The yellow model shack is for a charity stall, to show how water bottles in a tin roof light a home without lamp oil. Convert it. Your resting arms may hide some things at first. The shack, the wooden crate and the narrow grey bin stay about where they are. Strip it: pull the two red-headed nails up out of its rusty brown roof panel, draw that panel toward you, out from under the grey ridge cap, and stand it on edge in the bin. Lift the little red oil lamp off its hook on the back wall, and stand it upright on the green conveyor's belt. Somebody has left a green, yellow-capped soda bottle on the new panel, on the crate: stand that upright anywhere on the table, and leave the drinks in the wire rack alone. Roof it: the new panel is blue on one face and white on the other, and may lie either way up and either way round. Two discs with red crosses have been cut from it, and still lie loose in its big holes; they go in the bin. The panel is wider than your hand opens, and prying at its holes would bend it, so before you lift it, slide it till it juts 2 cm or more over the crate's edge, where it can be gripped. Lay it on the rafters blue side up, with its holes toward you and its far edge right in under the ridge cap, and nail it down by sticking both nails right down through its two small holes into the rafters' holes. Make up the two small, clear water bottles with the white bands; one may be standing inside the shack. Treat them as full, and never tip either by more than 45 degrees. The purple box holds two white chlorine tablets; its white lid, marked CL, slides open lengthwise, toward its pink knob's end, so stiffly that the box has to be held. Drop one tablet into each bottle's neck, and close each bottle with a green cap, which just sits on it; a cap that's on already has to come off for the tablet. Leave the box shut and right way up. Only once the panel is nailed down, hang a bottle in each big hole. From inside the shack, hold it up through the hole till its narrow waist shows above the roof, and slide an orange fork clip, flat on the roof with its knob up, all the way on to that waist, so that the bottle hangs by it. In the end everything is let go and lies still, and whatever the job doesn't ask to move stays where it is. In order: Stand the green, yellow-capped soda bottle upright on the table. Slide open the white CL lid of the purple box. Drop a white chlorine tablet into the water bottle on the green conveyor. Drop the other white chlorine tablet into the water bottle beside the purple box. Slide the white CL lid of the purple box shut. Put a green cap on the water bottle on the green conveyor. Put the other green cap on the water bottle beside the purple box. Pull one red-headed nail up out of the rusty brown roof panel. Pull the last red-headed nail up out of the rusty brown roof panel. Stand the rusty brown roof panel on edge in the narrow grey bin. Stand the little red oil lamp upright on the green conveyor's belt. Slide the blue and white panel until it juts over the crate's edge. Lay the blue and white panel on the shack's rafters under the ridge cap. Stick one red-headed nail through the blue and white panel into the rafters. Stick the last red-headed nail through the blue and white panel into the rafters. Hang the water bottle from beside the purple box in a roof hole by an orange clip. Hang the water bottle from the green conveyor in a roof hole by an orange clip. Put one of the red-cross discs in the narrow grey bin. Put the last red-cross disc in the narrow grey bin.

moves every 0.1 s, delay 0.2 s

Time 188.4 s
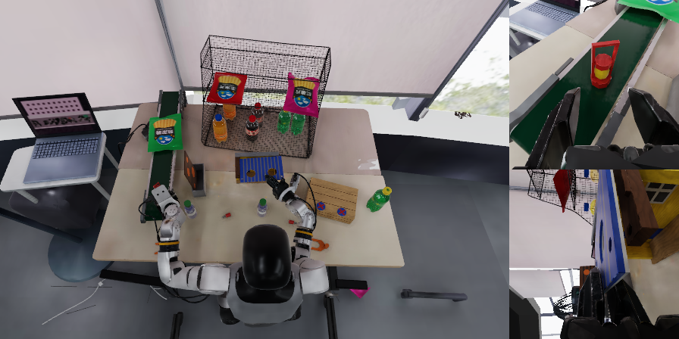C559 R509741386430505571507600501004e541751310 L410753371448549570580499560047e435738294

R508505503498503500496
R506504502499503500496
R503501501
R502501501
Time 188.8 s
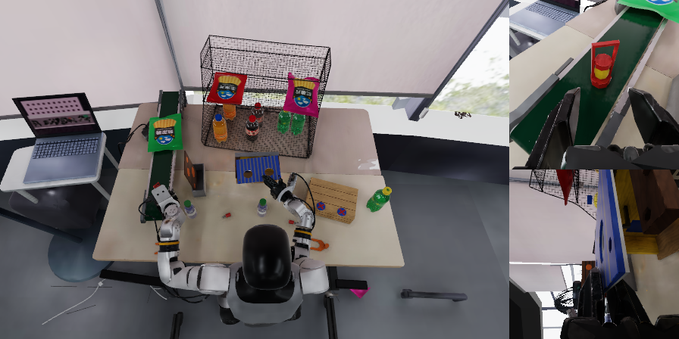C559 R508741386429504570507600501004e541751310 L410753371448549570580499560047e435738294

hold
hold
hold
hold
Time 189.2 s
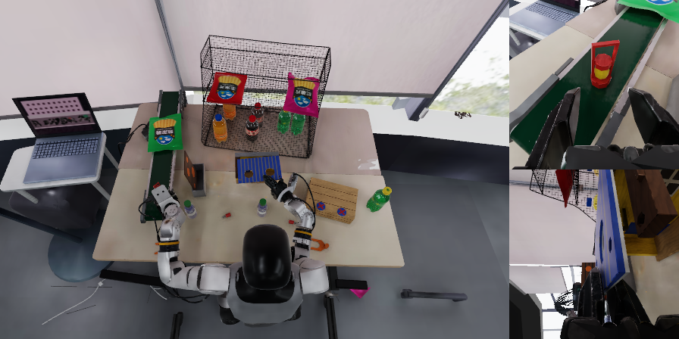C559 R509741386430504571507600501004e541751310 L410753371448549570580499560047e435738294

hold
R500501500
Re502500499 Le500500501
R500502500
R500505501499501501496
R498503500e501501498 Le500500501
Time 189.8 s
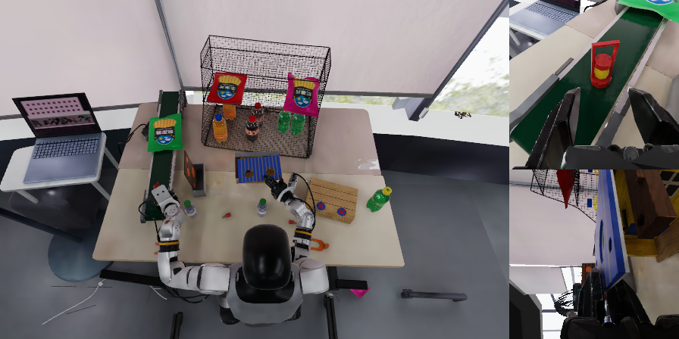C559 R509741386431504572507600501004e541751309 L410753371448549570580499560047e435738294

R498506500
R497505500
R498504501e501501499 Le500500501
R499505501499501500496
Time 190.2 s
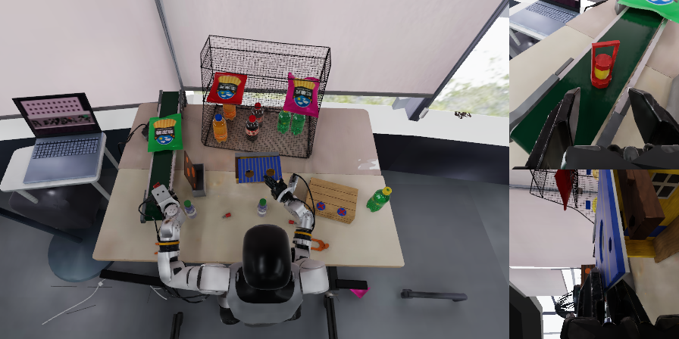C559 R509742386431504573506600501004e541751309 L410753371448549570580499560047e435738294

R498504501
R497502501
R497502500e502500500 Le500499501
R496502500
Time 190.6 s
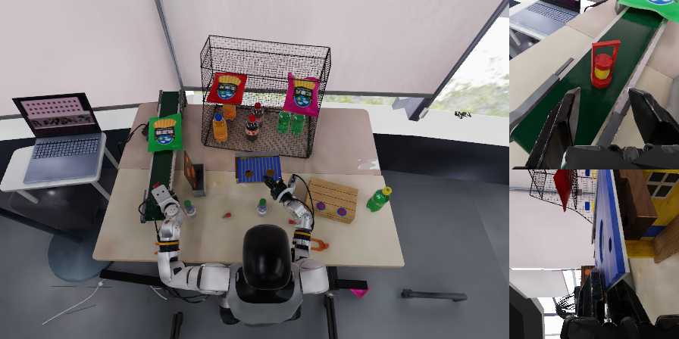C559 R509743387432503573505600500004e541752309 L410753371448549570580499560047e435738294

R495502499
R496503500499499501496
R497503499e502500500 Le500499501
R497503500499499502496
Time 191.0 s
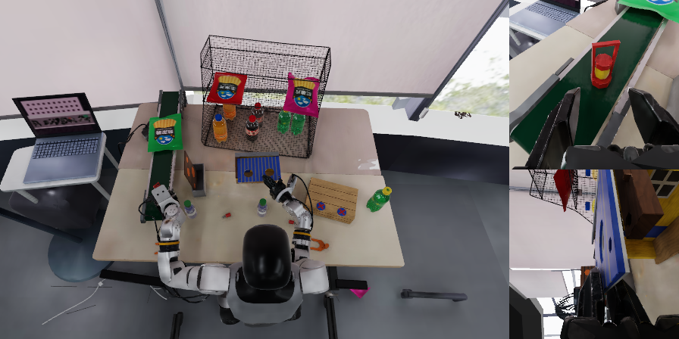C559 R508743387432503574505600501004e541752309 L410753371448549570580499560047e435738294

R498503500499499503496
R499505501499499504496
R499504503500499503496
R500504505500499503496
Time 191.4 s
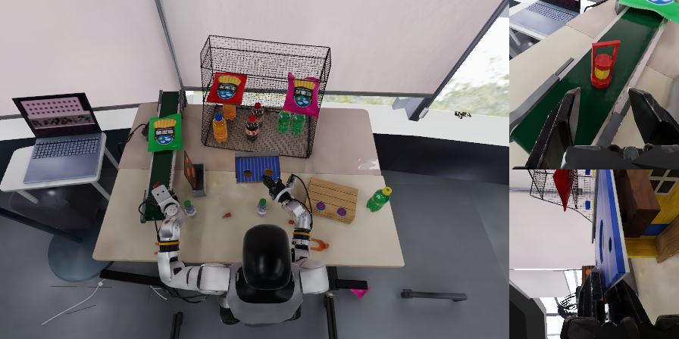C559 R508744387432502573503600500004e542751309 L410753371448549570580499560047e435738294

R500502508
R500502509
R500503507
R500503507
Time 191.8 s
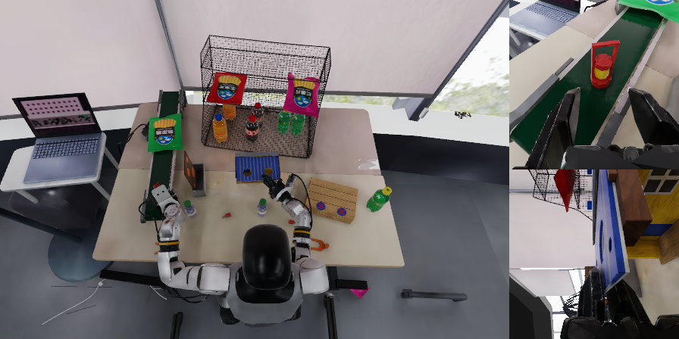C559 R507744389431499572499600501004e542751310 L410753371448549570580499560047e435738294

R500502507
R500503507
R500502505
R500502503
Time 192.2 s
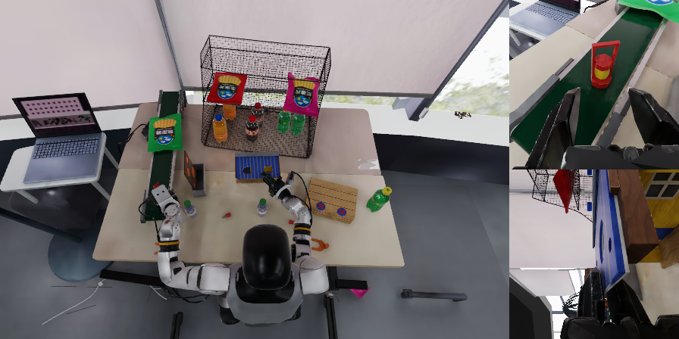C559 R507744391431499572499600501004e543749312 L410753371448549570580499560047e435738294

R501503502
R501502502
R501502502
R501502501
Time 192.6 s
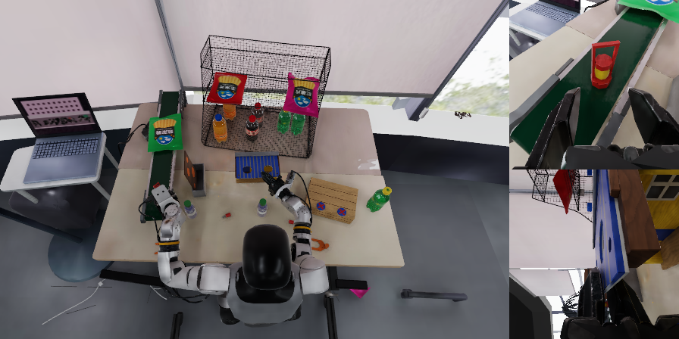C559 R507744392431499572499600501004e543749313 L410753371448549570580499560047e435738294

R501502501
R501502501
R501502501
R501502500
R501502500
R501502500
R501502500
R501502500
R501502500499501500518
R501502500499501500518
R500501499500500500513
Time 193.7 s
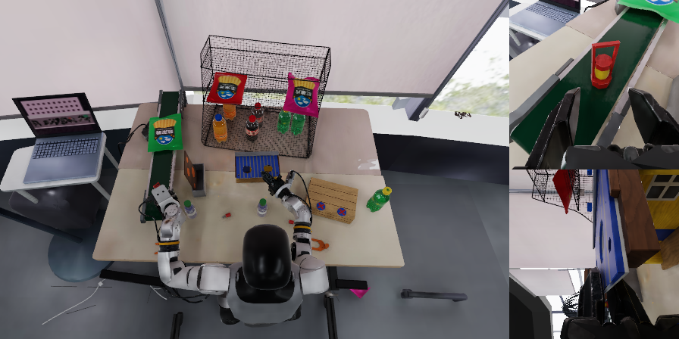C559 R507744392431499572499600500006e543749313 L410753371448549570580499560047e435738294

R498497499
R498497499
R499498500
R499498500
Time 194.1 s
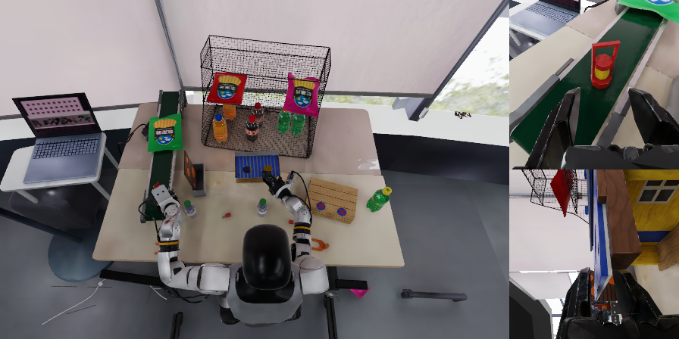C559 R508745392432500573499600499021e543749313 L410753371448549570580499560047e435738294

hold
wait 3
R502500498 L500499493498501500500
R504500496 L500497487497503501500
R508500492 L501492476495507501492
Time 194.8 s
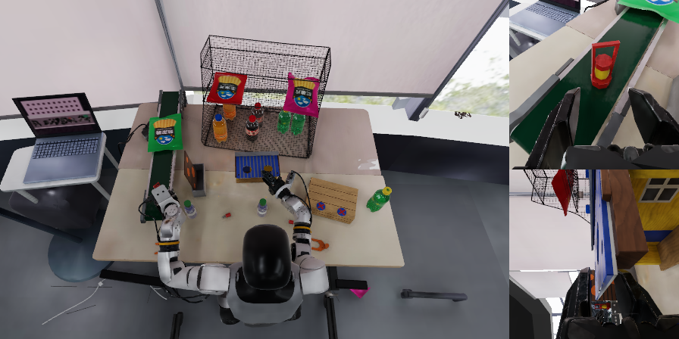C559 R507745392432499573499600500021e543749313 L410753370448549570580499560047e435737293

R511501489 L501488468493510501492
R511500490 L502487472494510501495
R513500487500499500500 L507488473493512501495
R516500483500499499500 L510489470491514502495
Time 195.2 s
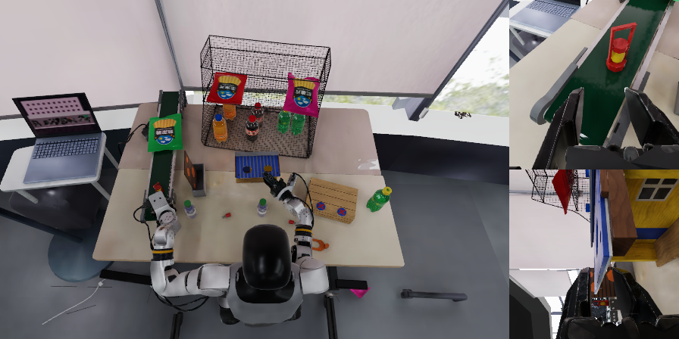C559 R509745389431500573500600500021e544750311 L409752361451554569584507554039e432734285

R517502476501496495505 L515492475489517503500
R515502472502492492505e508505489 L521496484489518502500
R512504468502488488508e512502493 L524502492488517502500
R511507466502487486506 L525507493487517503500
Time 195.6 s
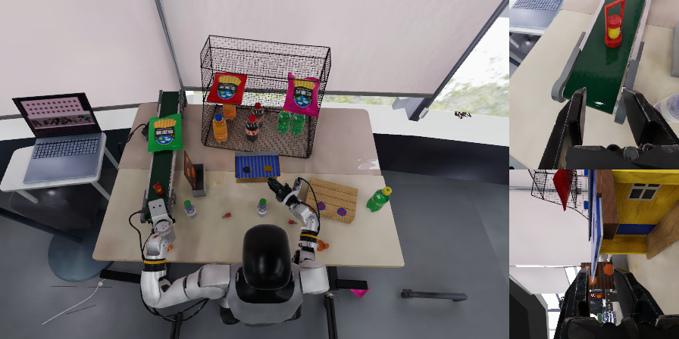C559 R514746383429502570504600501024e547752307 L413750351462561569592515537035e429727277

R511509470503486484506 L525508494486517503500
R509508475503485485500 L526511493485517503500
R507510482502484485500 L526512492484516503500
R504510486502484486500 L526512492484516503500
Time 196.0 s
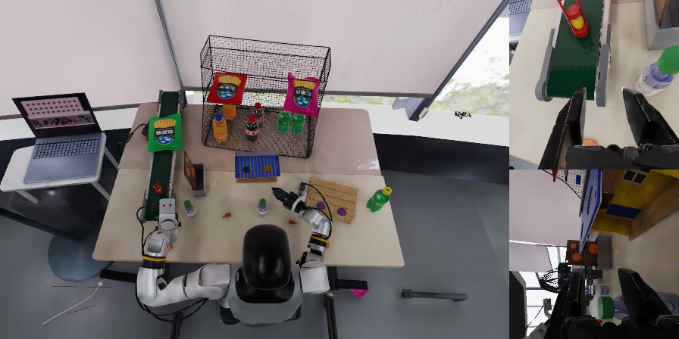C559 R519748373420514559523597507032e553752306 L422751350474570567596523514035e427721279

R505512490502485485500 L525512492484517502500
R507514491501485484500 L525512491484517502500
R509514492501486483500 L524512492485516503500
R509515492501486483500e526477507 L524512492485516503500
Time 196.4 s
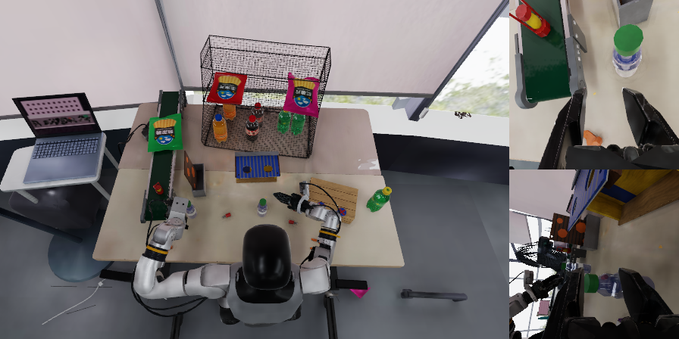C559 R520750369414527543538591519033e561747309 L431753349484580558595528488035e426715284

R508515491501486483500e526476506 L524515490483516503500
R509514494502487483500 L523514490483515503500e504487523
R505513493502486485500 L523518485481515503500e505499526
R509513494502487484500 L521522481479515504500
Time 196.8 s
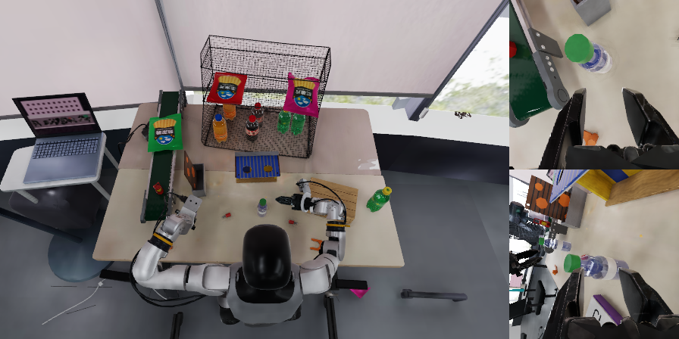C559 R523754365415545528552580531033e569739313 L441754349491586550588530464035e426708291

R511511495502488483500 L520519484480515505500
R510511495503487483500 L518517486481515506500
R511511495503487483500e509476507 L517514488482515506500e512497529
R511510496504487484500e507476506 L517512490483515506500
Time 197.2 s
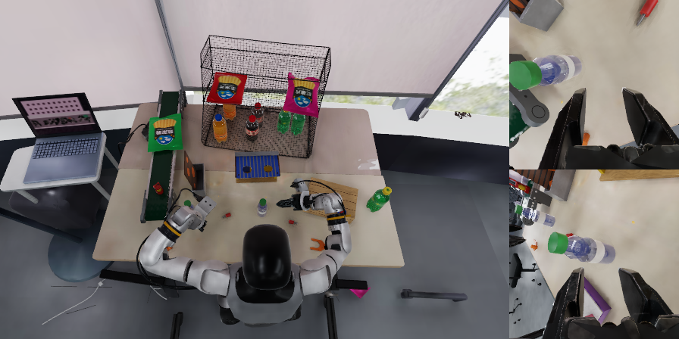C559 R525757363422560514560567544033e573731317 L451758346498594534577523441035e428710301

R512510496504488484500 L521515496483515506500
R509511495503487484500 L523520500483514506500
R511509497504489484500 L523520511486512505500
R511507499504490486500 L521521519489509505500
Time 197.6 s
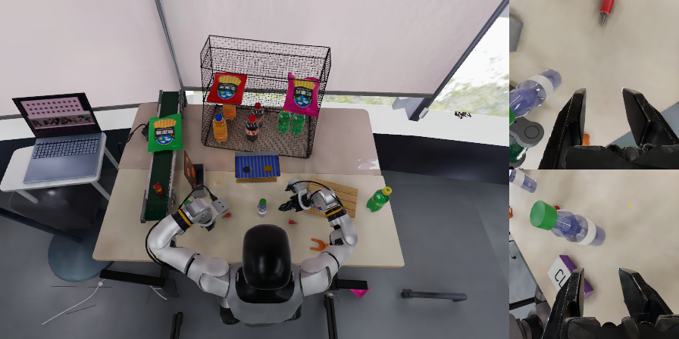C559 R527761360434575503562553558033e574724320 L460761344498599517561515423035e434708313

R510505500503492489500 L515516524493507505500
R510504501504492489500 L516515527494506505500e534490526
R510504501504492488500 L517514528495506504500e537491524
R509503502504493490500 L516512525496505503500
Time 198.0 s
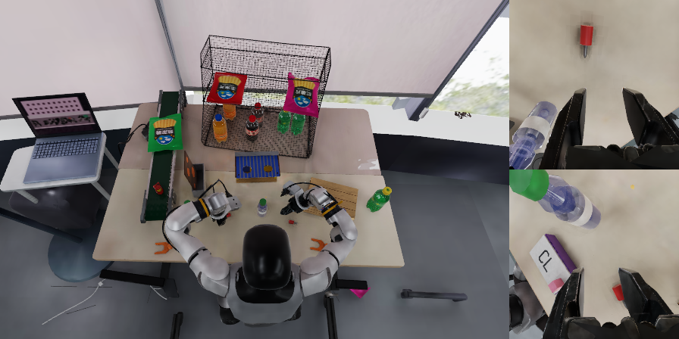C559 R530764357447585497560541569033e573720322 L469768350495600504550505414035e444708324

R509504502505492488500 L510510520497504502500
R510505500505489486500 L508506519498503502500
R511506500506487484500 L506502515
R512507499505487484500 L502499511
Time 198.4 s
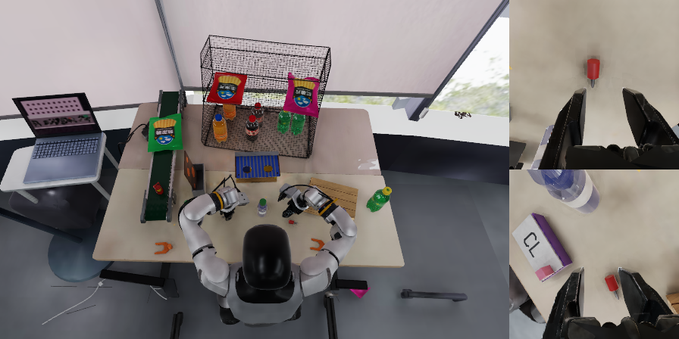C559 R532766356460592493555530578033e572717324 L474773356494600496544500410035e454706331

R511507500506487484500 L499496508
R509506500506487484500 L501496507
R509505501506488484500 L502496506503500501500
R509504502505490486500 L502496506503500501500
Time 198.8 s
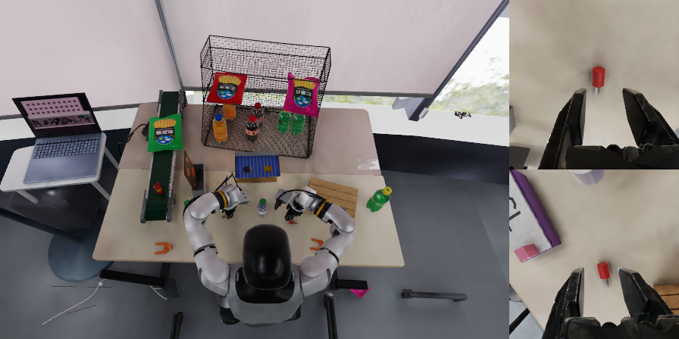C559 R535769354481598492544515589033e571714326 L475774357493600495543499410035e457707332

R508503503505492489500 L502497505
R507503503505493490500 L501497503
R506503503505492490500 L500498502
R505501505505494492500e494492505
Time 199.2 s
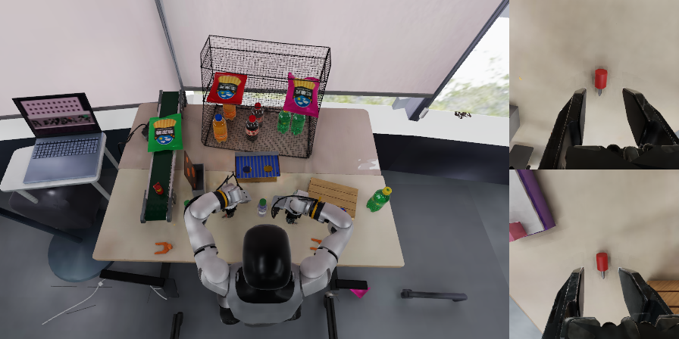C559 R538771352498600494532506595033e568713328 L475773359492600497543500410035e458706332

R504500506504496493500e495492504
R503501503502498495500
R501501503502499498500
R501498505
